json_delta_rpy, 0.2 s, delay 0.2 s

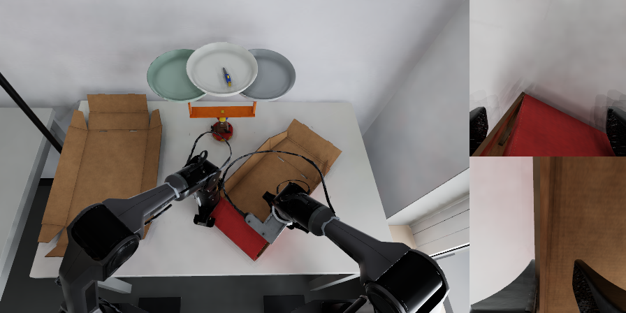R 255 -170 51, 17 -19 -97, 67 74 -3, 29. L 282 40 24, -6 -6 -100, 98 -20 -4, 94. Camera -3 1 850, 48 -3 -87, 1 -100 3

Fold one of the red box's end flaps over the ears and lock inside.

{"right": {"position": {"x": -2.4, "y": 0.2, "z": 18.1}, "rotation": {"roll": 0.0, "pitch": 0.0, "yaw": 0.1}, "grip": 0.32}, "left": {"position": {"x": -0.6, "y": 0.0, "z": 0.5}, "rotation": {"roll": -0.3, "pitch": 0.0, "yaw": 0.0}}}
